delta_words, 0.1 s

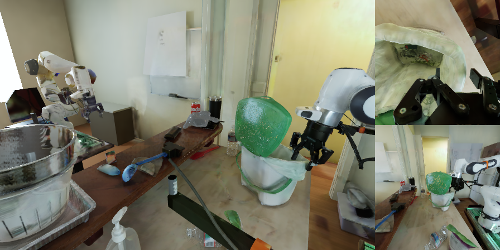R 423 369 609, -18 98 6, 34 12 -93, 62. Camera 580, 0 34 94, 100 0 0

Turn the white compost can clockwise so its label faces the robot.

R left 2 down 15 cw 1 tipright 1 open 1
